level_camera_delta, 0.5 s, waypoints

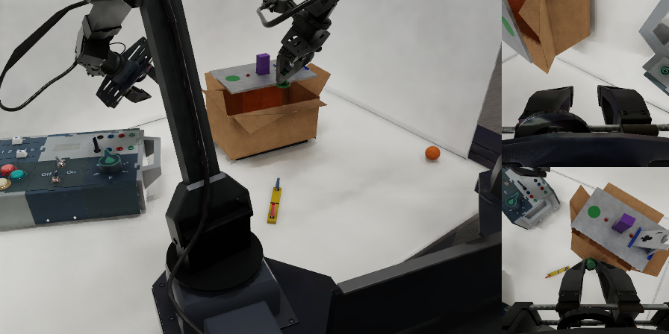R 73 360 878, -41 88 24, 50 0 86, 17. L -213 398 894, 31 65 70, -67 67 -32, 29. Camera 586, 0 56 83, 100 0 0

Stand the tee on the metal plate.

R424473553502505503486 L500500500500500500499
